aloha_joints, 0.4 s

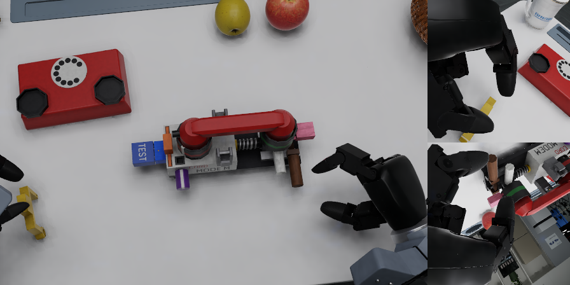R joints 8 -42 21 13 -22 -39 -33, 225 -133 89, 30 73 -61, 76 20 61, 46, tips 3 55 130, 1 110 124, -41 42 60. L joints -29 89 -82 13 -53 -22 22, 254 275 92, 9 -65 -76, -98 -18 3, 32, tips 5 -63 120, 1 -109 126, -40 -49 61. Camera 54 30 776, 34 -3 -94, -8 -100 0
[-0.503, 1.554, -1.424, 0.229, -0.919, -0.377, 0.377, 0.34, 0.005, -0.063, 0.120, 0.001, -0.109, 0.126, -0.040, -0.049, 0.061, 0.140, -0.738, 0.366, 0.227, -0.388, -0.677, -0.568, 0.48, 0.003, 0.055, 0.130, 0.001, 0.110, 0.124, -0.041, 0.042, 0.060]

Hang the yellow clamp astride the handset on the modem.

[-0.456, 1.541, -1.437, 0.289, -0.955, -0.424, 0.367, 0.40, 0.005, -0.064, 0.119, 0.001, -0.109, 0.126, -0.040, -0.049, 0.061, 0.140, -0.738, 0.366, 0.227, -0.388, -0.677, -0.568, 0.52, 0.003, 0.055, 0.130, 0.001, 0.110, 0.124, -0.041, 0.042, 0.060]
